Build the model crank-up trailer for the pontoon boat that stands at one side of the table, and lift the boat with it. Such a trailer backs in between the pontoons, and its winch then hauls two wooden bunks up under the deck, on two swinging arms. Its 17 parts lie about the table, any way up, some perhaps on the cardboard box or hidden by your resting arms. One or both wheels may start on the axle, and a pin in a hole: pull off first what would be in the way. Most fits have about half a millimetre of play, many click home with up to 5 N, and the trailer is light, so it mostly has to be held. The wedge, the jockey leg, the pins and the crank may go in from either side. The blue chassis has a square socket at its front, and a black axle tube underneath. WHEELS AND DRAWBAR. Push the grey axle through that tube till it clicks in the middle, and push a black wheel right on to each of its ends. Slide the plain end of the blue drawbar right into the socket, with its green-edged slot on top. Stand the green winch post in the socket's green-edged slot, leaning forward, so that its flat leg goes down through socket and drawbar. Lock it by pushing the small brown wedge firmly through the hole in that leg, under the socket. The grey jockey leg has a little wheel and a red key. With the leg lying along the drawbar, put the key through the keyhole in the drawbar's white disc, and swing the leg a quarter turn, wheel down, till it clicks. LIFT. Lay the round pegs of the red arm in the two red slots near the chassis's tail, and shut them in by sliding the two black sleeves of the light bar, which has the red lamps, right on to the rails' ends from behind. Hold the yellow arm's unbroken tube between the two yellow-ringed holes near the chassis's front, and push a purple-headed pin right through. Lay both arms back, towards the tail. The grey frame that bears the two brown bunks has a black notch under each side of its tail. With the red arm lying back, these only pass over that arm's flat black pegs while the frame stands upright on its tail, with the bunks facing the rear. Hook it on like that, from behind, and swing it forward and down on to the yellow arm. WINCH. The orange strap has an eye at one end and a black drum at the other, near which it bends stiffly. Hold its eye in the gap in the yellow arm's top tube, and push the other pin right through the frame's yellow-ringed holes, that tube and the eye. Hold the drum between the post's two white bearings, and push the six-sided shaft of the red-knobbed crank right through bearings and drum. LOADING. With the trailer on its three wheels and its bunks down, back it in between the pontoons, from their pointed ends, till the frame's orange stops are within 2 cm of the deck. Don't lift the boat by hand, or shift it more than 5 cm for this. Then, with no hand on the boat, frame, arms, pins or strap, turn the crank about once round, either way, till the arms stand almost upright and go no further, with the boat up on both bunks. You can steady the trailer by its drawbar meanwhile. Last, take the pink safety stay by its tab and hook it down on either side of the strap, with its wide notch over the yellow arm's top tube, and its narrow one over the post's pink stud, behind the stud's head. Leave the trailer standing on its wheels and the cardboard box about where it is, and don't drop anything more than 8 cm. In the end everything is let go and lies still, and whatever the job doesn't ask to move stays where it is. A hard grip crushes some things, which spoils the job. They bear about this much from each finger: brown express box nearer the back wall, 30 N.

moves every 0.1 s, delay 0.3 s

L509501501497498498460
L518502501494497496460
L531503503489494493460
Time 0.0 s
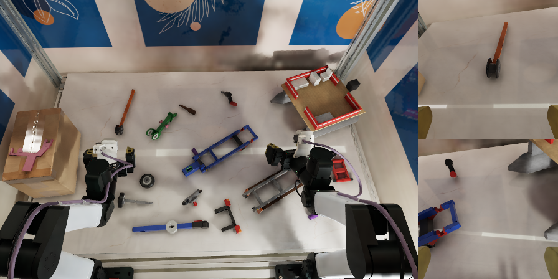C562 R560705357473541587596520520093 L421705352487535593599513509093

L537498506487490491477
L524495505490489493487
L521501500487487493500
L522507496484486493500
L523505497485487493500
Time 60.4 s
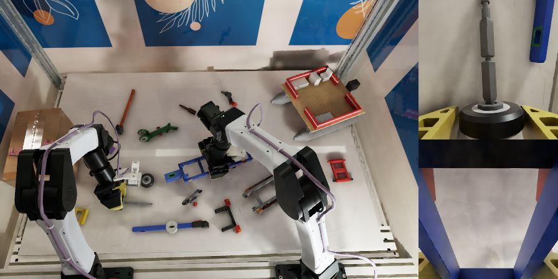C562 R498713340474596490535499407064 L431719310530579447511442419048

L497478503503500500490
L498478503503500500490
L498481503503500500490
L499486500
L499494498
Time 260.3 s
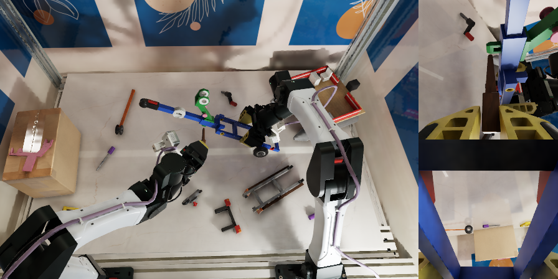C562 R523695360431571490502488401064 L495683345548531582547412505014

hold
hold
hold
L499500500
L498500500498501500490
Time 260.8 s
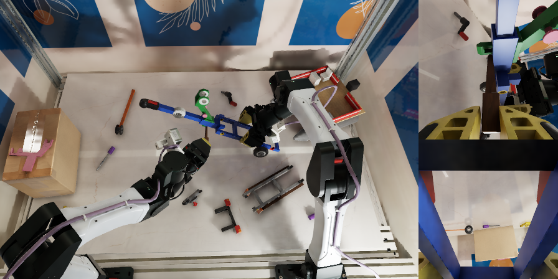C562 R523695360431572490502488401064 L497682346550529582545411504014

L497500500
L496499500497502500490
L497500499
L498500498
L499501496
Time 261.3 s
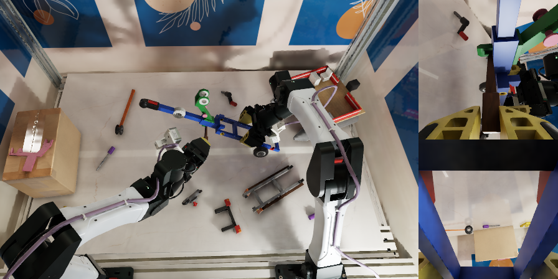C562 R523695360431572490502488401064 L497681346550529581544410505014

L499501496
L499501496
L499501496
L499500496
L498500497
L498498497
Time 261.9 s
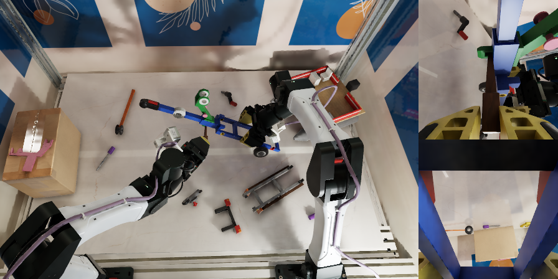C562 R523695361431572490502488401064 L497681347551529581544410505014

L499496499
L499497499
hold
hold
hold
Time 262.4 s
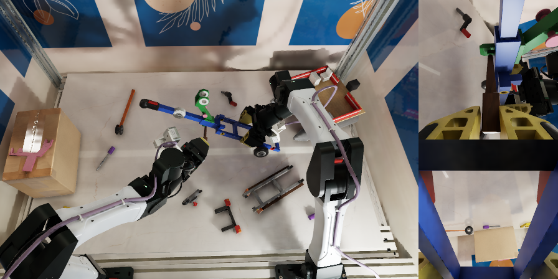C562 R523696361431572490502488401064 L496682346551531580545411506014

L500500502
L500500504
L500501505
L500501506
L500502508
L501503509501500500490
L501503508
L502503507
L503504506
L502504506
